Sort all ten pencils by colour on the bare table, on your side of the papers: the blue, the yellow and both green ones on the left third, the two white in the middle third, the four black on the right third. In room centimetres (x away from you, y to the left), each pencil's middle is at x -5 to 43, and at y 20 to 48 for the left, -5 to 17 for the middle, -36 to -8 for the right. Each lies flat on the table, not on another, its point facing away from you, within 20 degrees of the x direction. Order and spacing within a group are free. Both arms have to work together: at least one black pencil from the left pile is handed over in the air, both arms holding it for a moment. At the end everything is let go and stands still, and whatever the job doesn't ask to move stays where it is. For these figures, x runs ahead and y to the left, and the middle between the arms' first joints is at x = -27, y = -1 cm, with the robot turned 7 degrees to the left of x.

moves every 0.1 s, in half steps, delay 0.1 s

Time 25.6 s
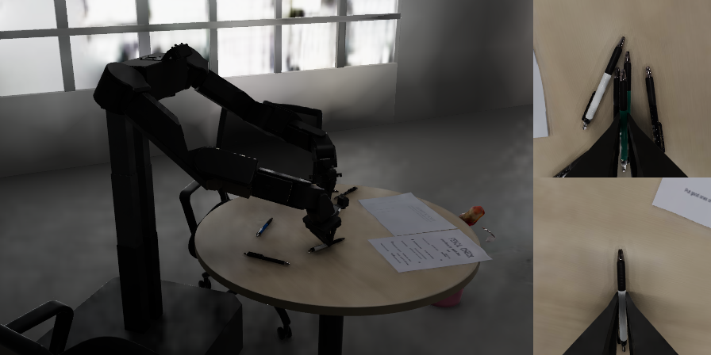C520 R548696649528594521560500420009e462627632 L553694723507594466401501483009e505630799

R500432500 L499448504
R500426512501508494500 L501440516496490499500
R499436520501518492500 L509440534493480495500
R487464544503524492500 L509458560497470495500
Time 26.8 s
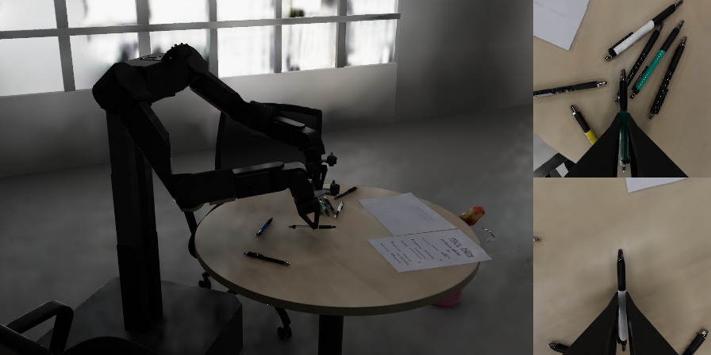C520 R537688662532595499501499400010e447650640 L547690745521595476427499432009e491636819

R480498564503530494500e498522536 L505486547499466494500
R482502560501526496500 L506490537499466494500
R486508563505528497500 L507494532497466495500
R492504549505514497500 L509486518497482495500
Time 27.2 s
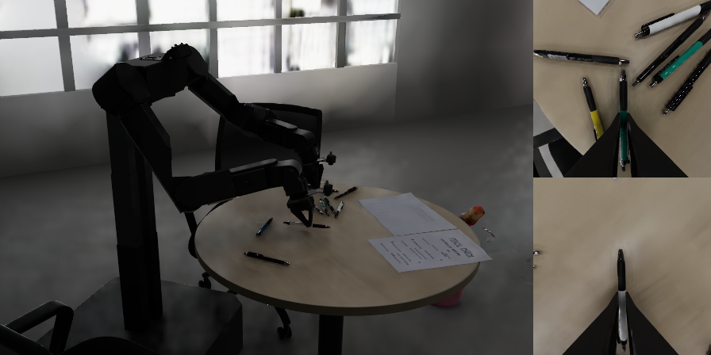C520 R533690669532594490473499404010e447654646 L546693753527595483447500415009e486639822

R496504536503514496500 L511486506497488495500
R495506521501528496500e513500522 L514488504497484493500
R495512530502524498500e516498525 L508494499497490495500
R500514528500514500500 L505496493
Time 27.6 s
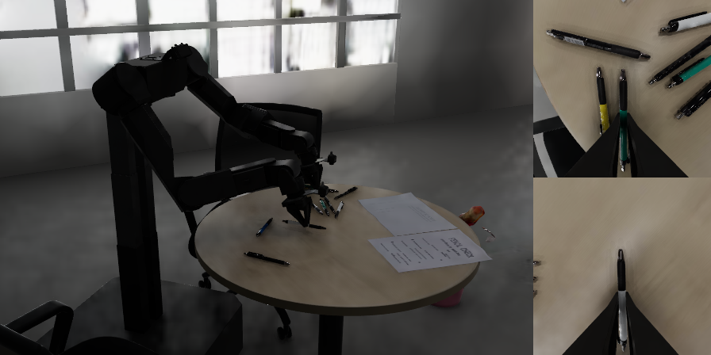C520 R532692672530594485458499409010e448656652 L546695755528595486454501411009e484640822

R503508519502508498500 L511492496e506492501
R504506515 L513494496e506492501
R502506512e507492495 L511496498
R500510512e507492493 L515494505
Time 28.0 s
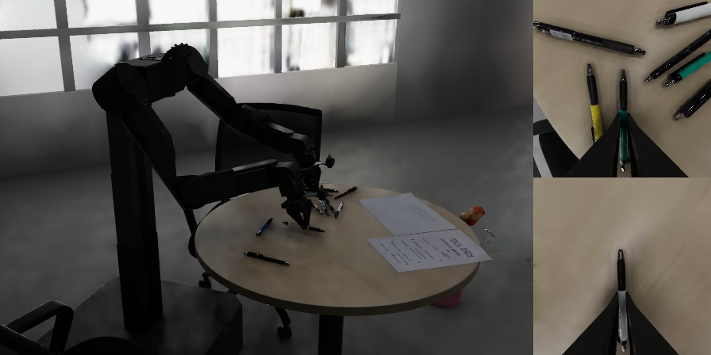C520 R532695674530594486453501412010e449656654 L546696754530594485453501412009e484641822

R503506505 L514492502
R506498491 L514490502
R503496492 L512490502
R503496494 L512490502
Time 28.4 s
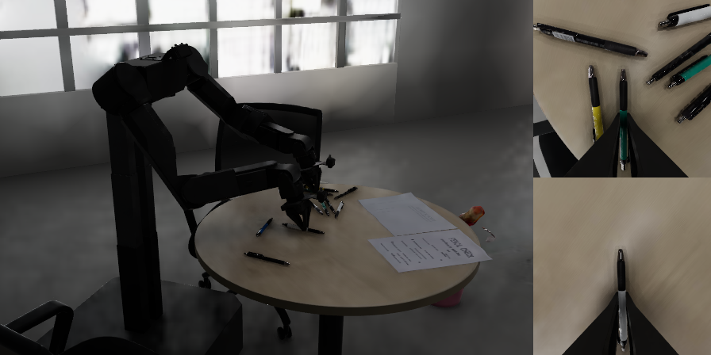C520 R532696675530594485455500411010e449656654 L546696754530594485453501412009e484641822

R503496494 L512490502
R503496494 L512490502
R501496494498500500514 L510492502498498500514
R501496494498500500514 L508492503498498500514
R503496496498500498510e506490487 L508490501498498498510
